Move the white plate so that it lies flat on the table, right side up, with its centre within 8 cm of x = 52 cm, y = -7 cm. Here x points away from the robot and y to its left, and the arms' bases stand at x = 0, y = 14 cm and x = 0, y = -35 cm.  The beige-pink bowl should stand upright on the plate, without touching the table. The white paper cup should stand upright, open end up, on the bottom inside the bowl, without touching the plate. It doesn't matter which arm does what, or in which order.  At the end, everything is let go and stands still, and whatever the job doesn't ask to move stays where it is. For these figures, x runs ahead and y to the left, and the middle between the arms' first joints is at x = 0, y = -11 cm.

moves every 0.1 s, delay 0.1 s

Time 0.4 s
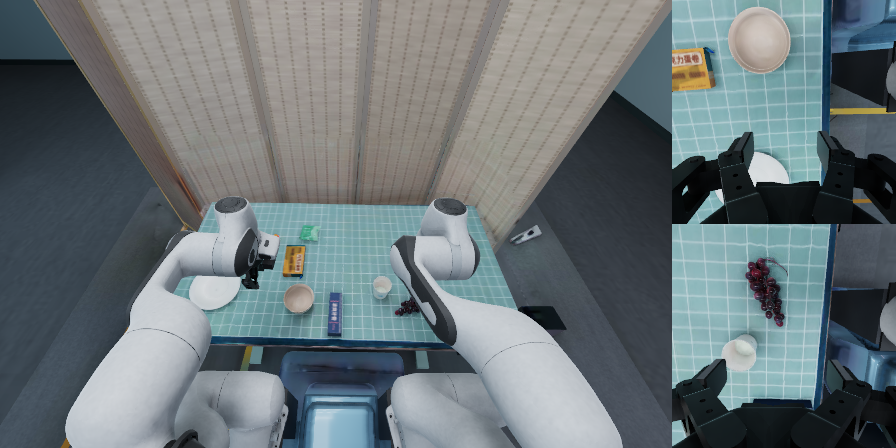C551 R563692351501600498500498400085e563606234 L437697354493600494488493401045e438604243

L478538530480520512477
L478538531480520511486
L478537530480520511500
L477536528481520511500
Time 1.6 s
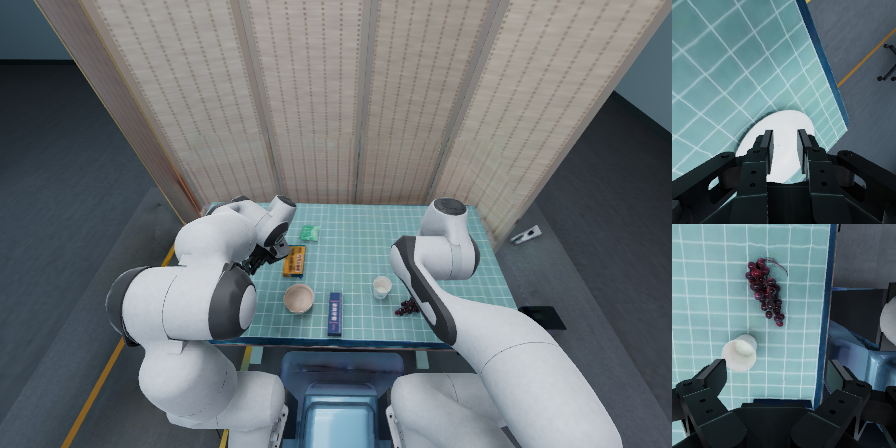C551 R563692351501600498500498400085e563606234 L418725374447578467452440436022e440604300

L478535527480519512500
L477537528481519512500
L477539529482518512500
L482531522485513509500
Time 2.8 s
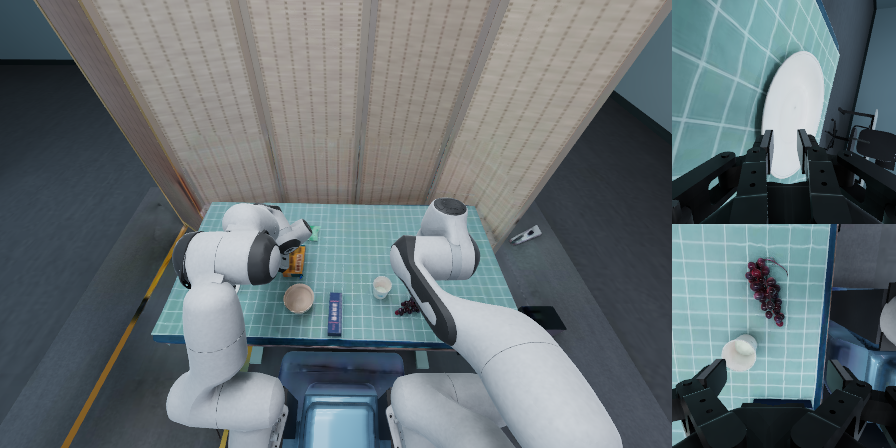C551 R563692351501600498500498400085e563606234 L406748387421553470451415478022e443622329

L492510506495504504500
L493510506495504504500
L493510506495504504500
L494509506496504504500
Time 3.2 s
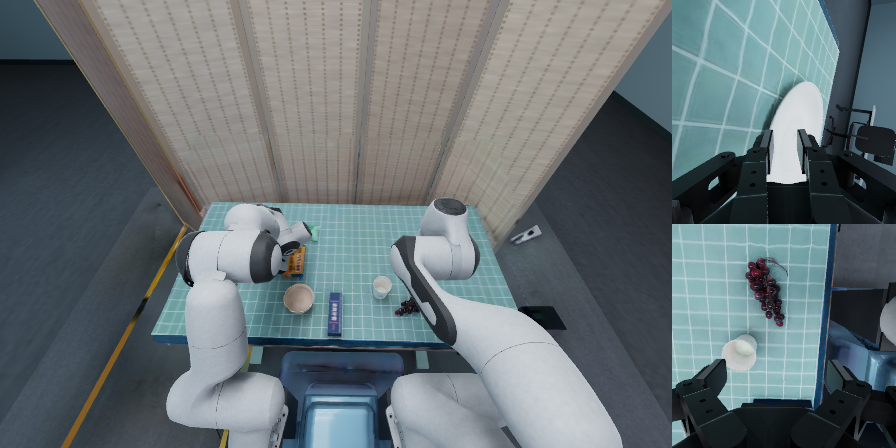C551 R563692351501600498500498400085e563606234 L404750387420552471452414480022e443624331

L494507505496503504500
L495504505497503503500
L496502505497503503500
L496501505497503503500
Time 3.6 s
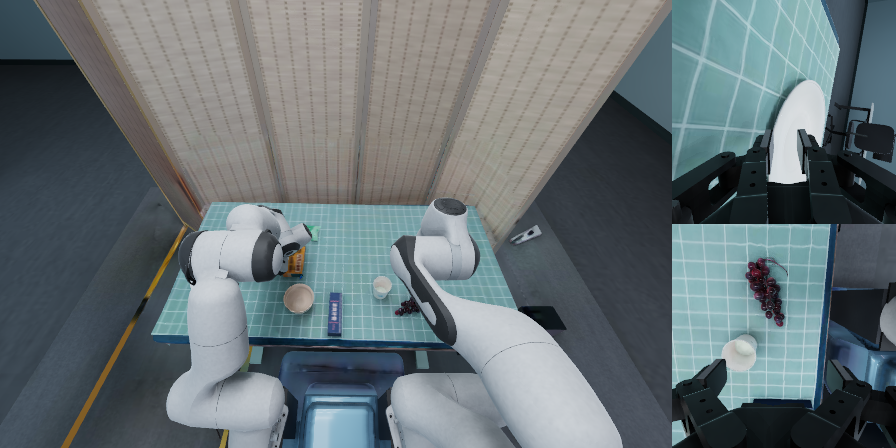C551 R563692351501600498500498400085e563606234 L404752387419551471453414482022e443626332

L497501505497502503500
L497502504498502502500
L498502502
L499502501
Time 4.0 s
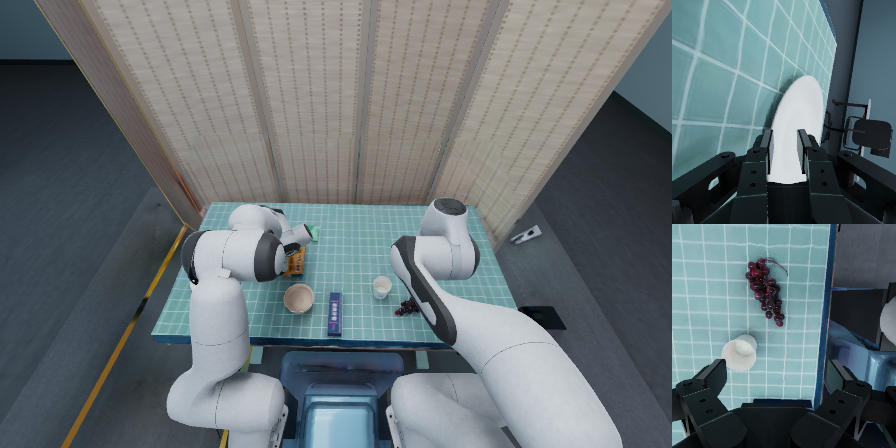C551 R563692351501600498500498400085e563606234 L403752389417549472454413484022e444626333

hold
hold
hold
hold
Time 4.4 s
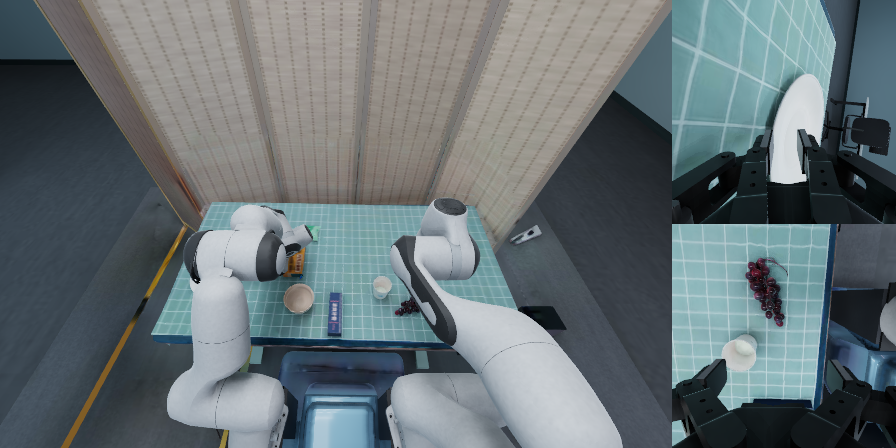C551 R563692351501600498500498400085e563606234 L403752389417548472454412485022e444627334

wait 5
L495506507500505500500
L489513515500511500500
L486518519500514500500
L486524518500515498500
L490522509500510498500
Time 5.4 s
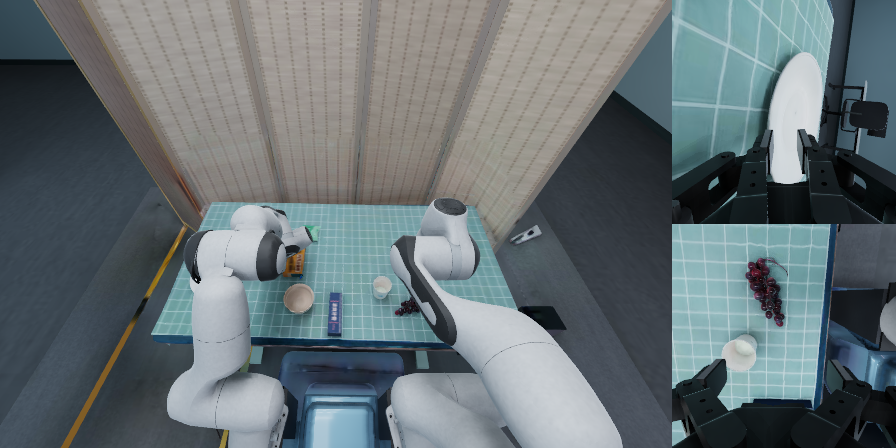C551 R563692351501600498500498400085e563606234 L399754395413546482455411490022e444628334

L494517502500506498500
L496511499500503498500
L498508498
L496507497501501497500
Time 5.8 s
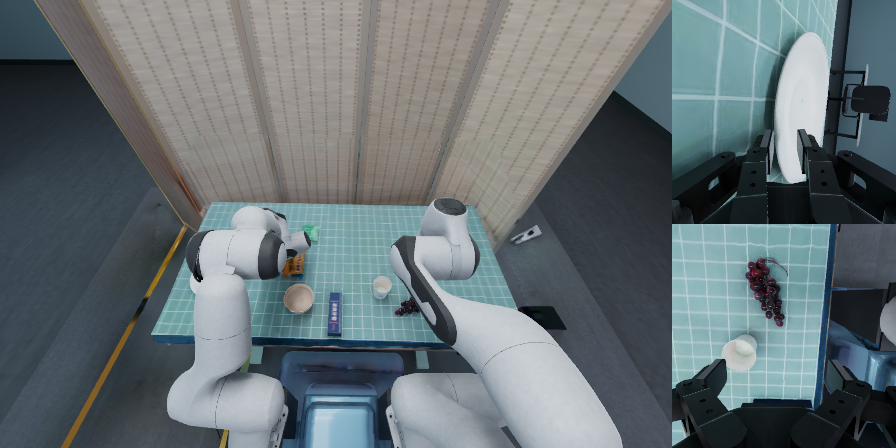C551 R563692351501600498500498400085e563606234 L397756396412546486455411493022e444630336

L495507496501501497500
L491507495501500497500
L488507494500500497500
L485507494500501497500
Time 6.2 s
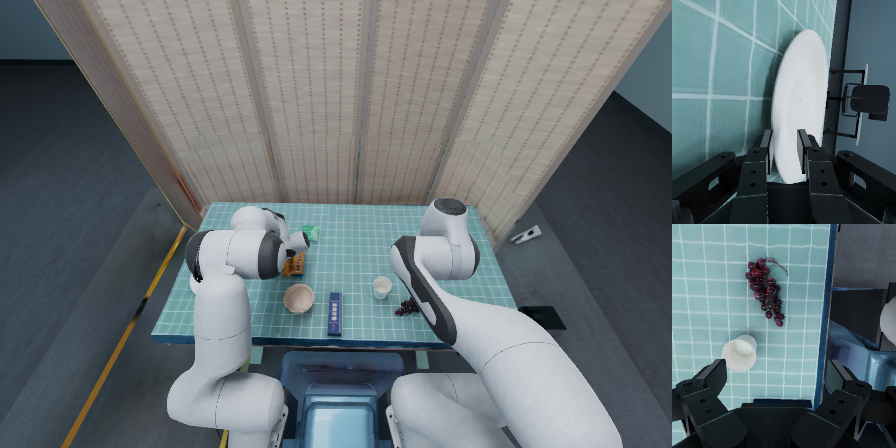C551 R563692351501600498500498400085e563606234 L395756396412545486455411493022e444630336

L484507493501501497500
L488508493501501496500
L494507493501500496500
L499507494501500496478
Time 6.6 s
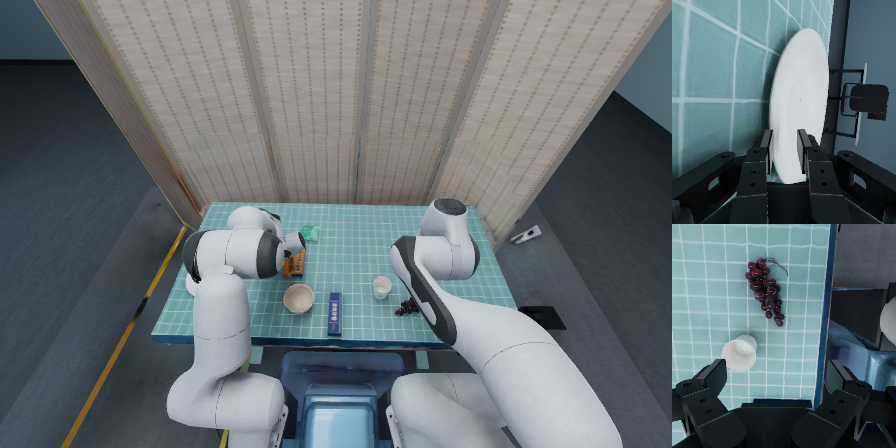C551 R563692351501600498500498400085e563606234 L391756396412545486455411493022e442630336

L501506495501500497478
L502506496501501497479
L502506496501501497493
L501504496501500497500
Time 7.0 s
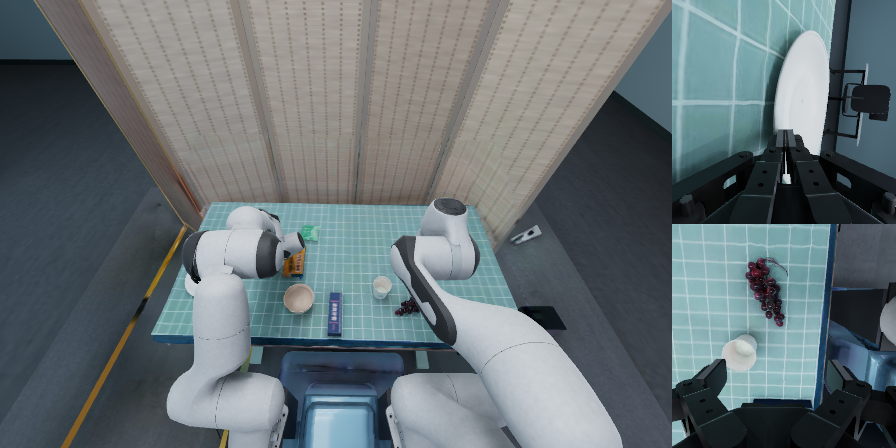C551 R563692351501600498500498400085e563606234 L391757395412546486454411493001e442630336

L500502496
L499499498
L500498499
L501497499
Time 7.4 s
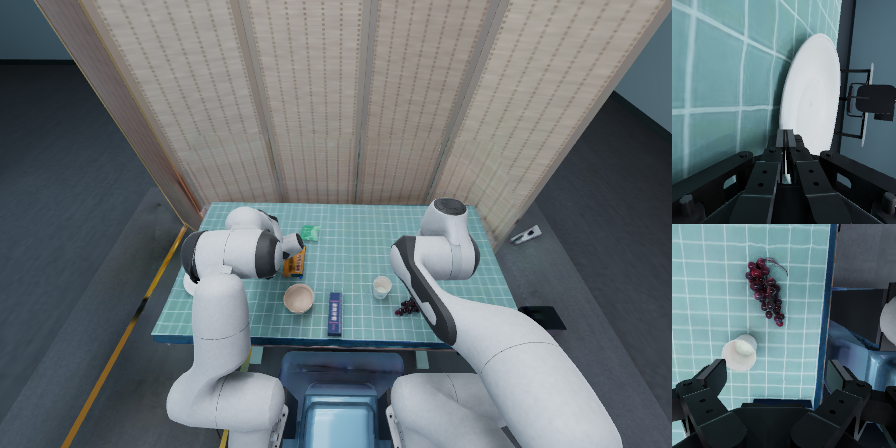C551 R563692351501600498500498400085e563606234 L391759395413548486453412493001e442630336

L502497499
L502497499
L501482499500500505499
L500468500499500509499
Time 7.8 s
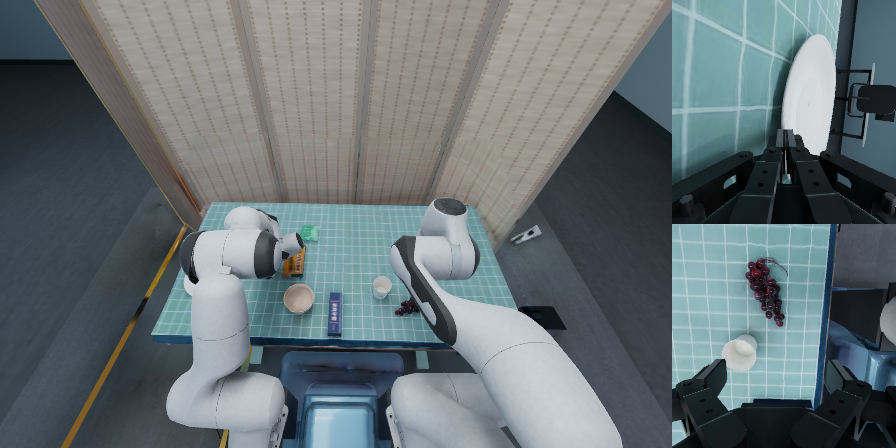C551 R563692351501600498500498400085e563606234 L391758395413548486452412493001e442628335

L499454499498500513499
L501445499497500516499
L503458499497501513499
L504473499497501508499
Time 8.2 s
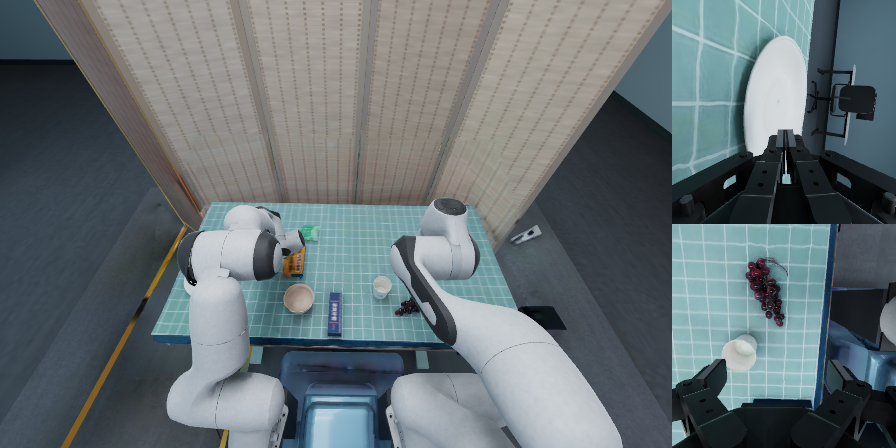C551 R563692351501600498500498400085e563606234 L391745395409538486463408492001e443626332

L503488499497501505499
L500494498497500504499
L498496498497500504499
L499496499497500503499
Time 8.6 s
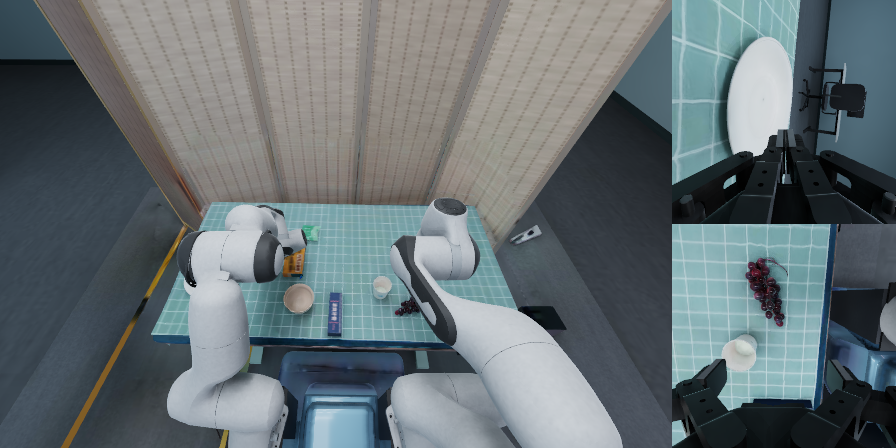C551 R563692351501600498500498400085e563606234 L391743394408536486464407493001e444624331

L500497501497500503499
L501498502497500502499
L501500502
L500502502
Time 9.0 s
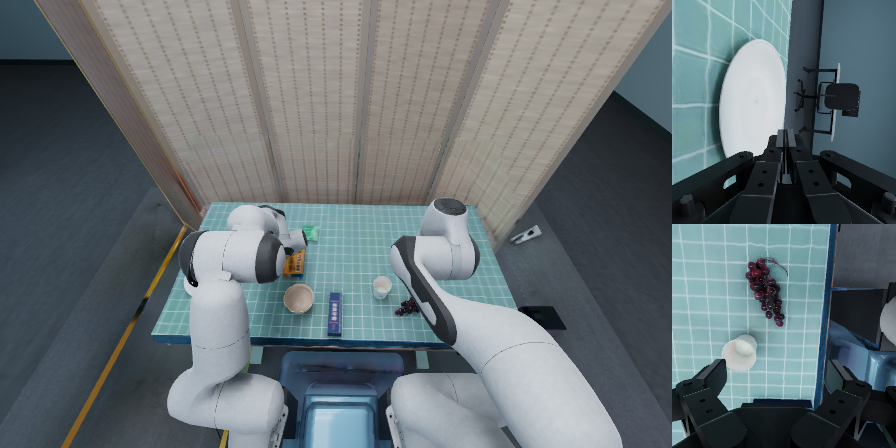C551 R563692351501600498500498400085e563606234 L391741394407534486467406495001e445624331

L500503502
L499504502
L499504502
L500504502
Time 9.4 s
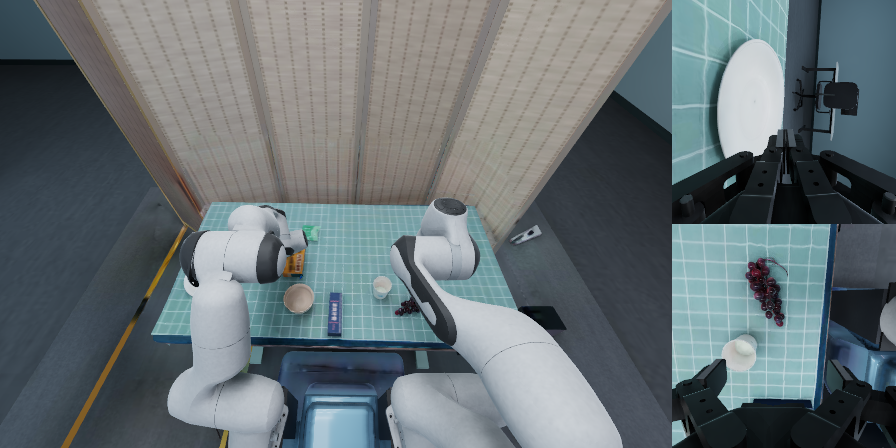C551 R563692351501600498500498400085e563606234 L391741394407533486467406495001e445624331

L501504501
L501503501
hold
hold
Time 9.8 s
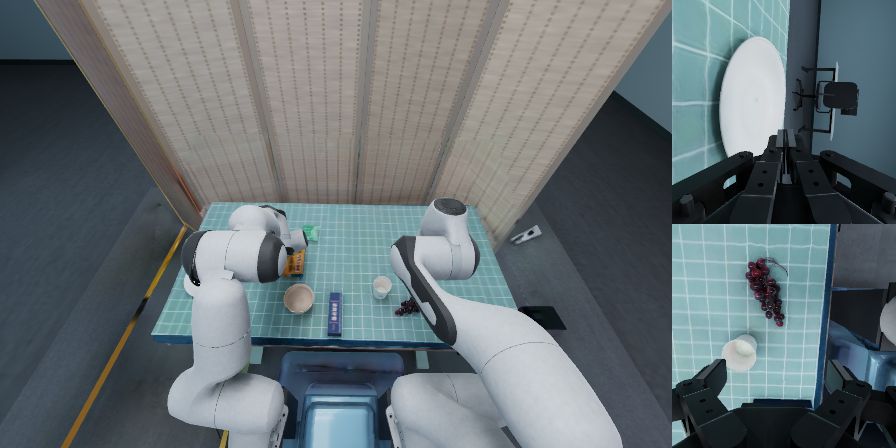C551 R563692351501600498500498400085e563606234 L391742395407533486467406495001e445625332

hold
hold
hold
hold
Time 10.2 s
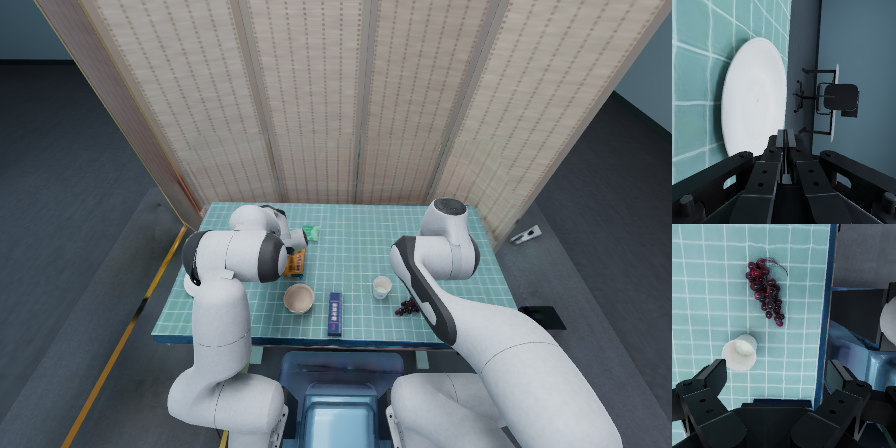C551 R563692351501600498500498400085e563606234 L391742395407533485467406495001e445626332

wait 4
L503512500501500495521
L505522501502500491521
L506528503503501489521
L504530503503501489509
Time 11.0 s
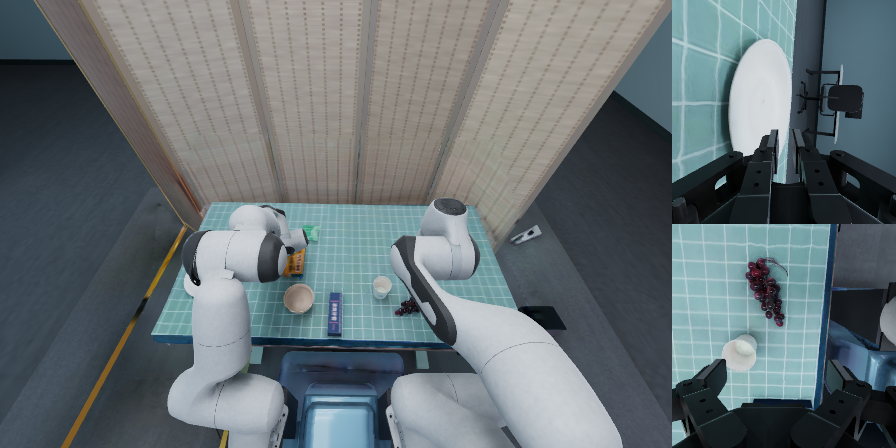C551 R563692351501600498500498400085e563606234 L393745395409538485463407494022e445626332

L502529501502501490500
L502527500502500491500
L502524500502500493500
L502519500501500494500
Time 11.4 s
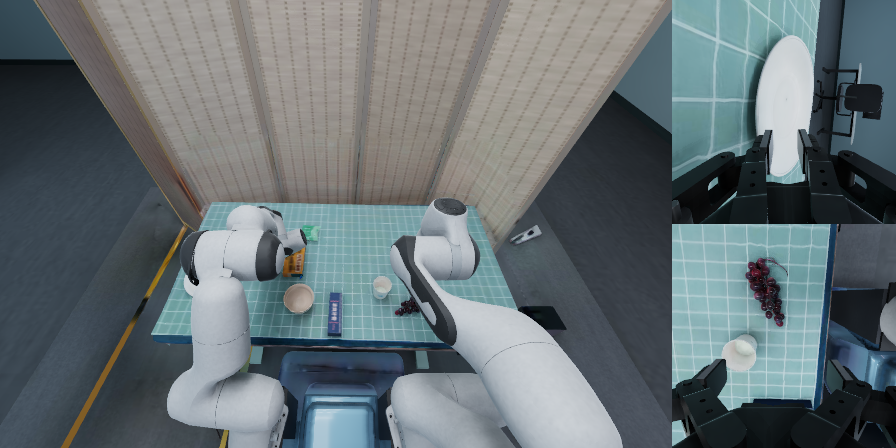C551 R563692351501600498500498400085e563606234 L393751395412545486456410494022e444627333

L502517501501500496500
L501516501502500496500
L501517502502500497500
L500518502502500497500
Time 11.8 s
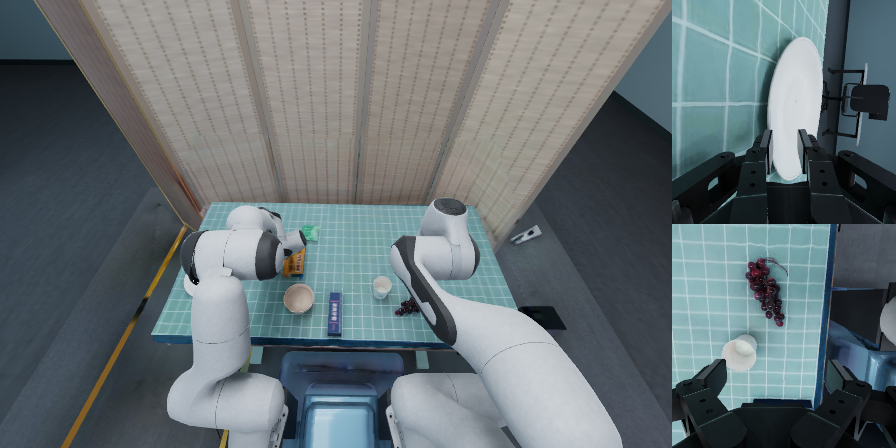C551 R563692351501600498500498400085e563606234 L394754395412546486454411494022e443628334

L500517503502500498500
L500514503502500498500
L499512504503500498500
L500510504503500498500
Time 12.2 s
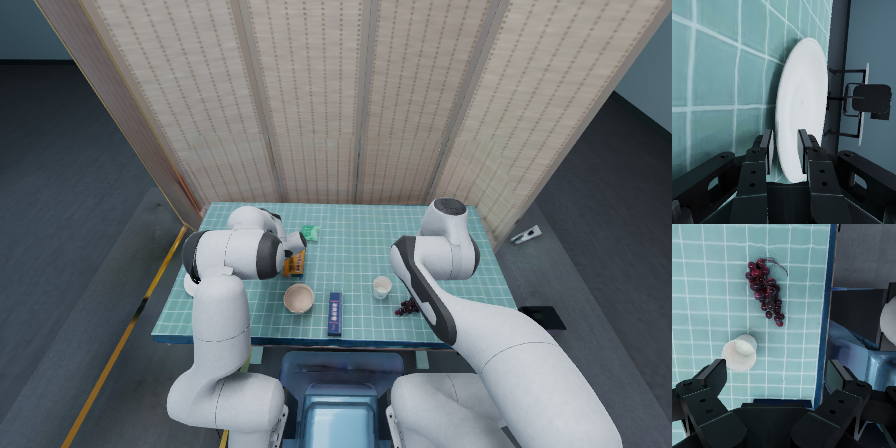C551 R563692351501600498500498400085e563606234 L394756395412546485454411495022e443629335

L500509504503500498500
L499508504503500498500
L499507503503500498500
L499505502
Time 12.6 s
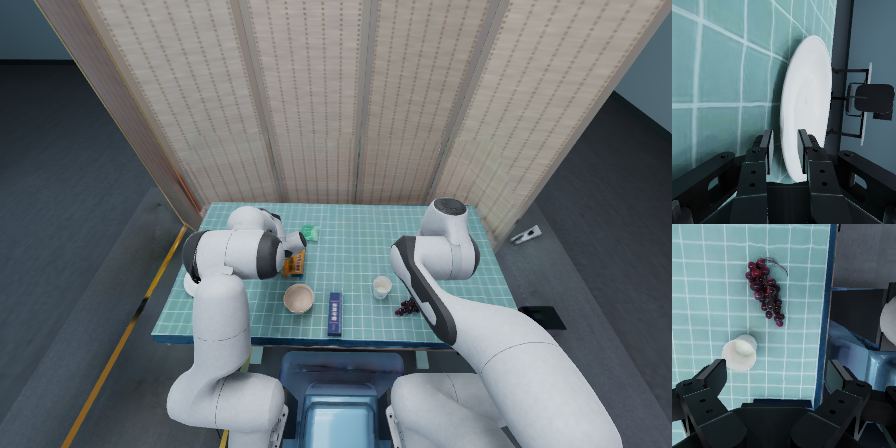C551 R563692351501600498500498400085e563606234 L394757395413548486453412494022e443629335

L499503501
hold
hold
L500499502
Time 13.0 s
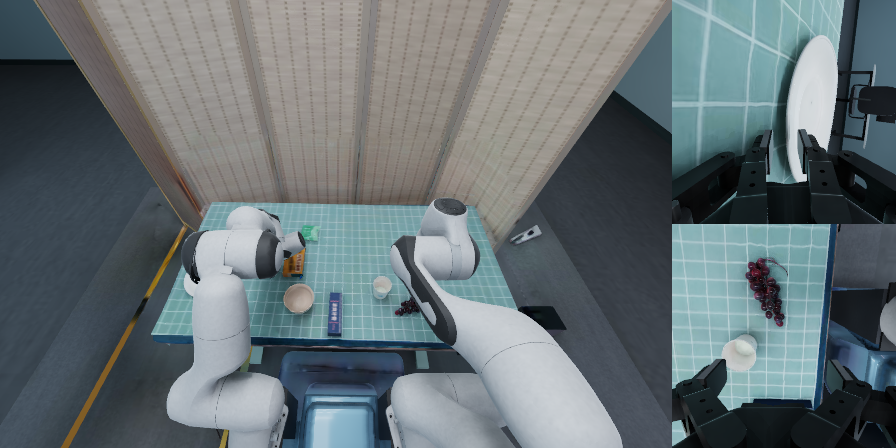C551 R563692351501600498500498400085e563606234 L394758395414549486452413492022e442629335

L500499501
L499498501
L499499501
hold
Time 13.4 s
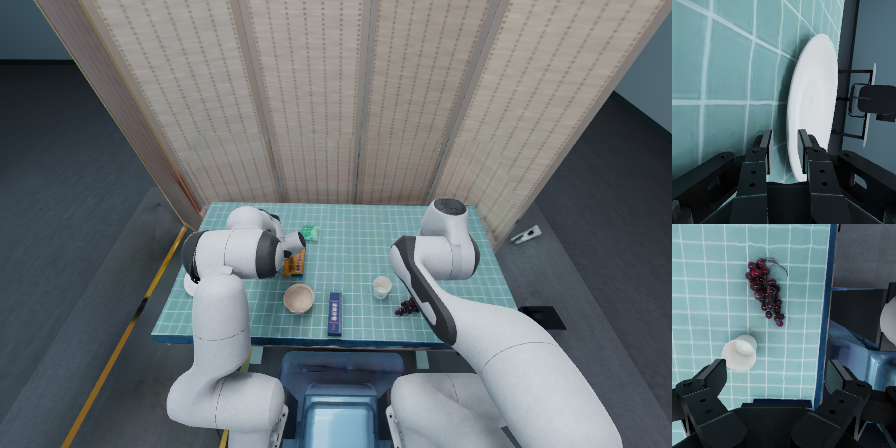C551 R563692351501600498500498400085e563606234 L394758396414549486452413493022e442629335

hold
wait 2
L496499498
L492500498
L488500497
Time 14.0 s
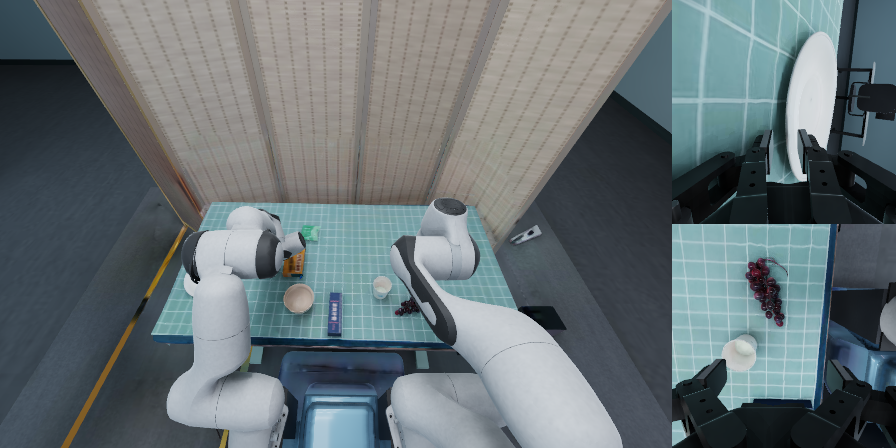C551 R563692351501600498500498400085e563606234 L393758396413548487452412493022e442629335

L486500496
L486501495
L488501495
L491501495
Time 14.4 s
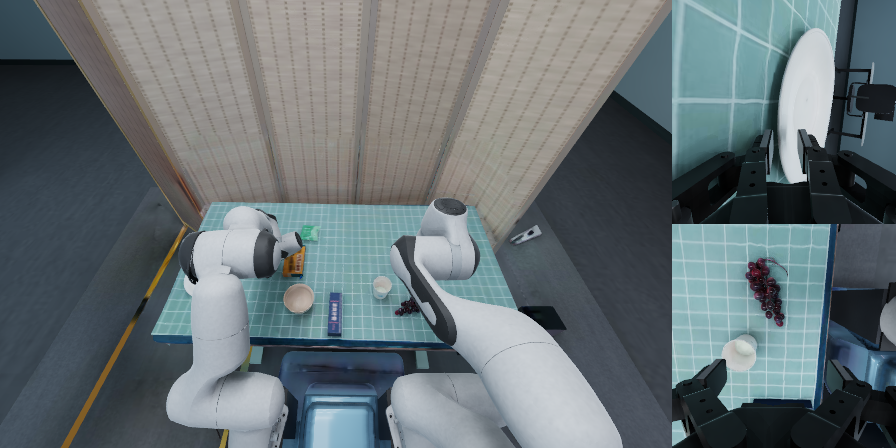C551 R563692351501600498500498400085e563606234 L389758396413548487453412492022e441629336

L491501495
L491500494
L492500494
L494500494
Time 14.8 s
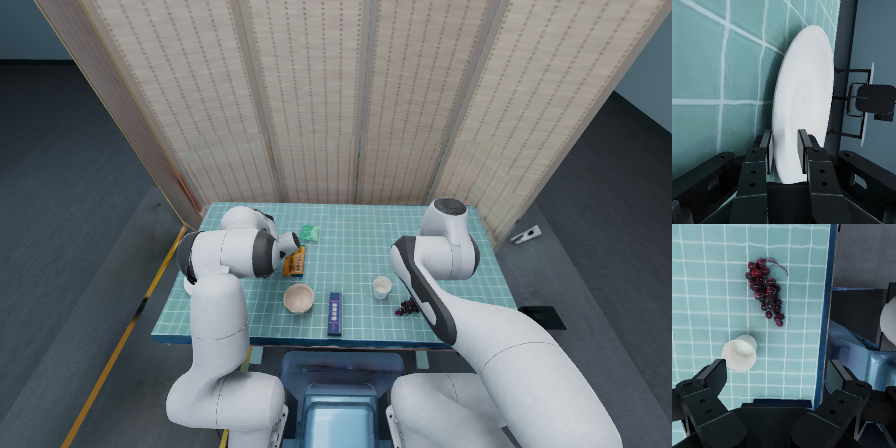C551 R563692351501600498500498400085e563606234 L387758396413548487453412492022e440630336

L496500495
L498500495
L499500495
L499500495
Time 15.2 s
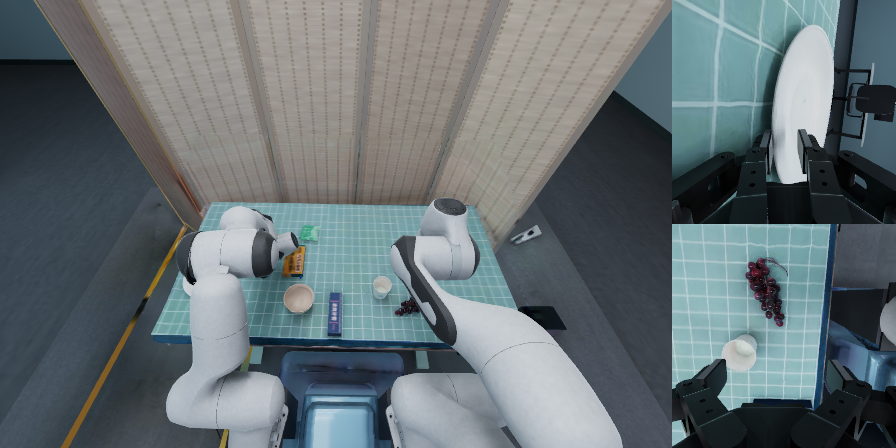C551 R563692351501600498500498400085e563606234 L386758395413548487452412492022e439629336

L499500495
L499499496
L499499496
L499499496
L499499496
L499499496
L499498496
L500498496
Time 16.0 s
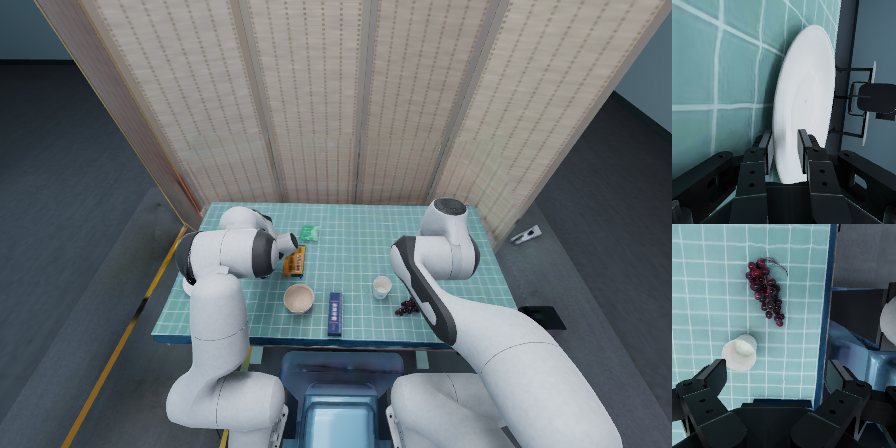C551 R563692351501600498500498400085e563606234 L386758395414549487452413493022e439629335

L501499498
hold
L502499500
L502499500
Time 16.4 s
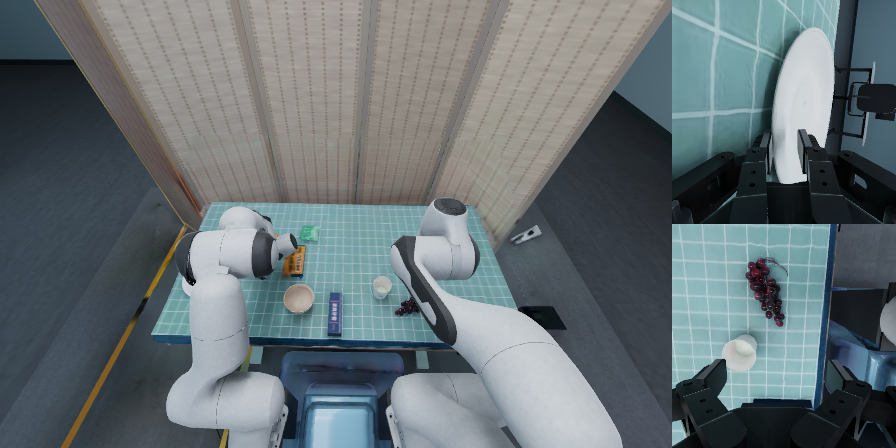C551 R563692351501600498500498400085e563606234 L385758394413548487452413493022e439629335

L502499500
L502499500
L502499500
L502499500
L502499500
L502499500
L502499500500499500478
L502499500500499500478
L502499500500499500478
L501498501500499500493
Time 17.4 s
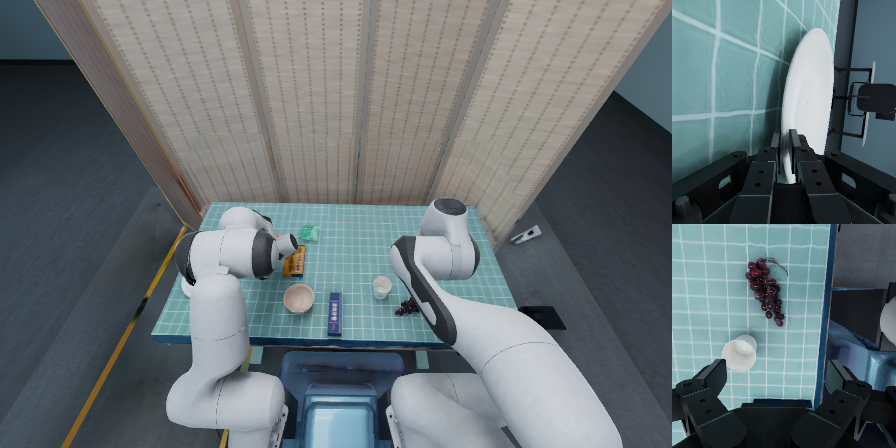C551 R563692351501600498500498400085e563606234 L386758394413548487452412493007e440629335

L501499501500499500493
L501499501500499500493
hold
hold
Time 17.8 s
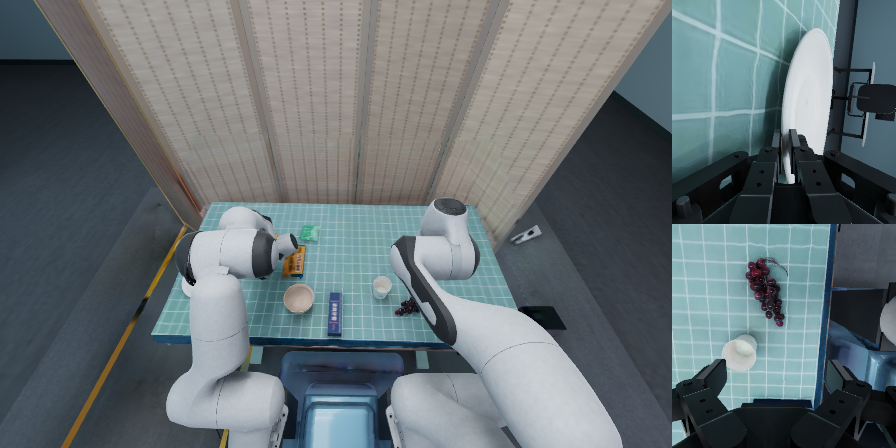C551 R563692351501600498500498400085e563606234 L386758394414548487452413493007e440629335

hold
hold
L499485502499500505494
L499469502498500509494
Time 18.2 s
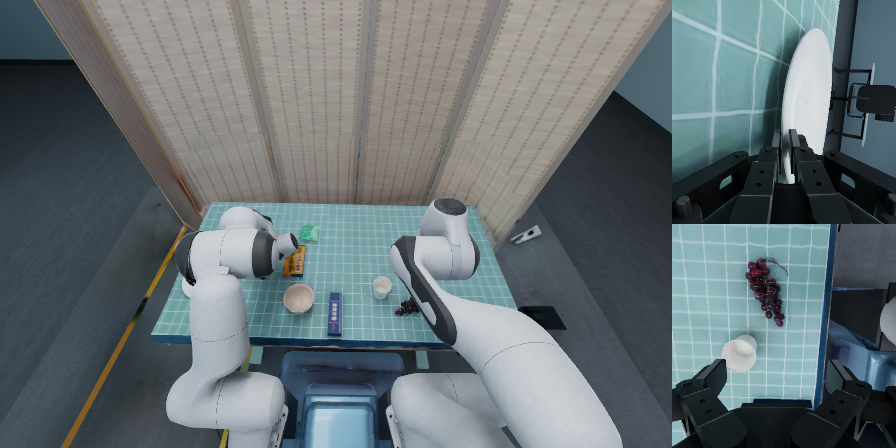C551 R563692351501600498500498400085e563606234 L386757394413547486453412493006e440628334

L500456502498500512494
L501449503498501513495
L501462503498501509500
L498476502498501506500
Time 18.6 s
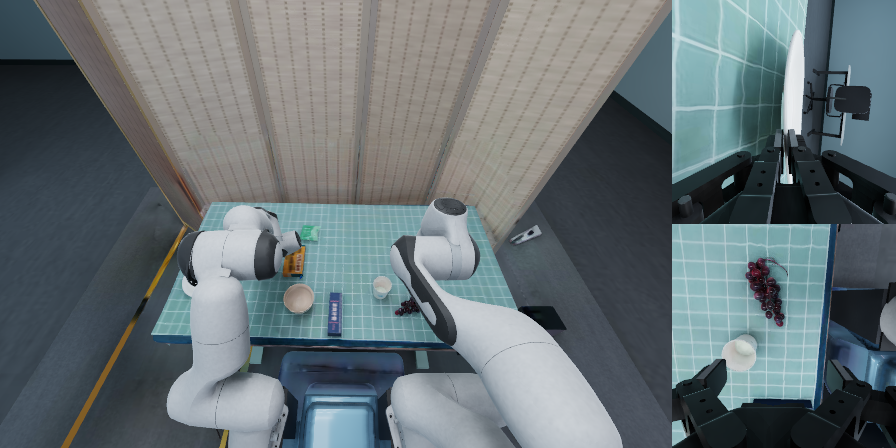C551 R563692351501600498500498400085e563606234 L387745394408536485464407493004e443626333

L496488500498501503500
L494494498
L494496498
L495496499
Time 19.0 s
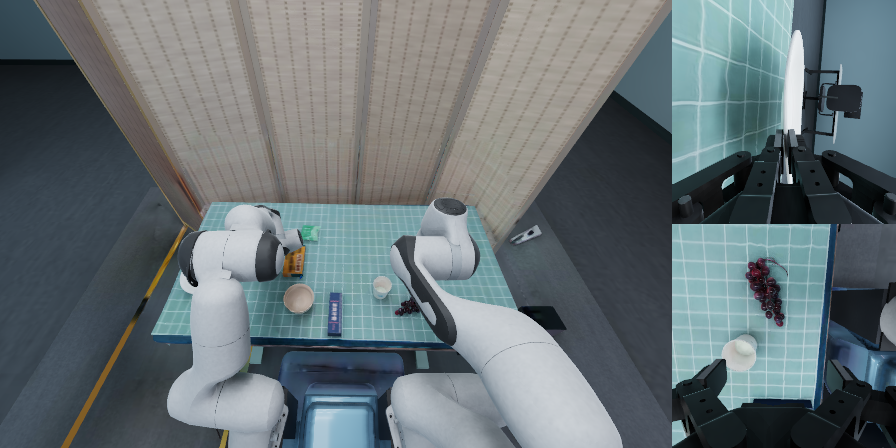C551 R563692351501600498500498400085e563606234 L387743394408535485466406494004e444625332

L496496499
L498497500
L499498501
L500498501
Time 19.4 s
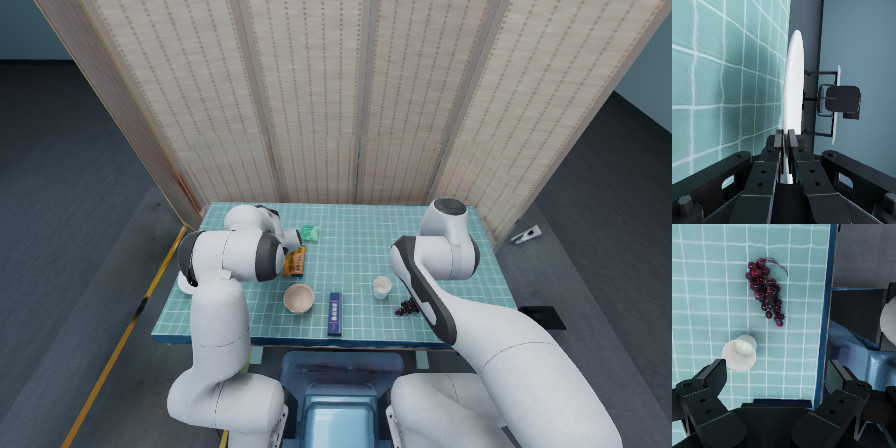C551 R563692351501600498500498400085e563606234 L386743394407534484466406495004e444625332

L500498502
L500498502
L499498501
L499498501
L499498501
hold
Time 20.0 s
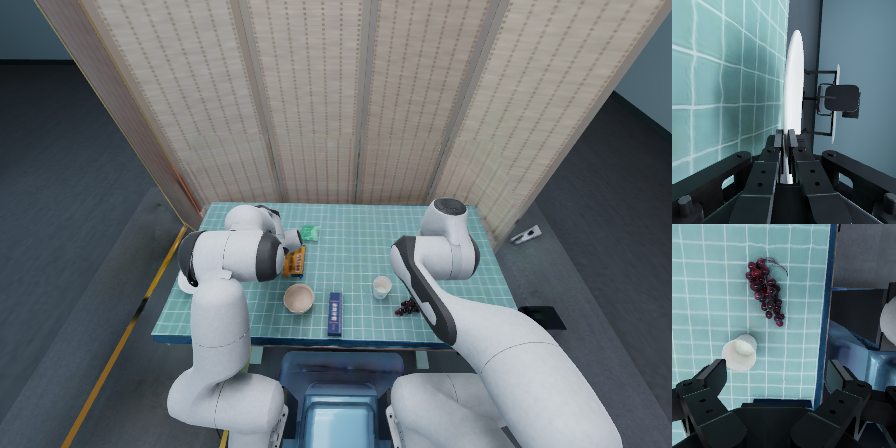C551 R563692351501600498500498400085e563606234 L386742394407534485467406495004e444625332

hold
hold
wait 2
L514491500501507500496
L529480499501514500496
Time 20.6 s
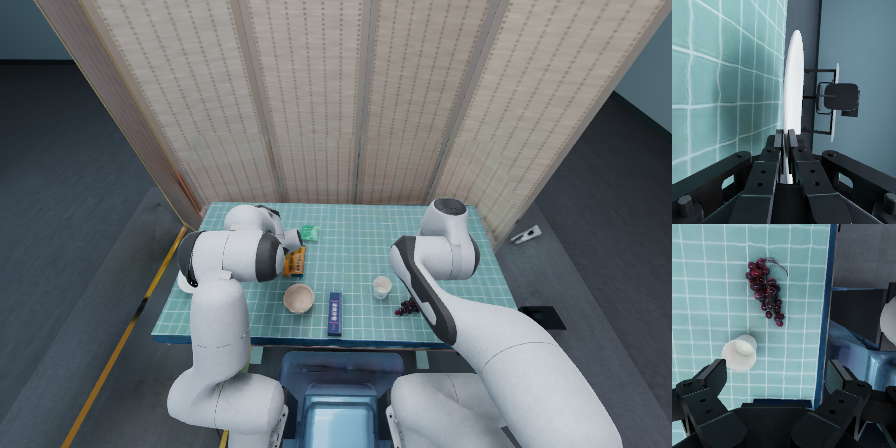C551 R563692351501600498500498400085e563606234 L386741395407533486467406496004e444623330

L544481496501516499496
L554485493501516498496
L555491493502515498496
L539497494502510498496
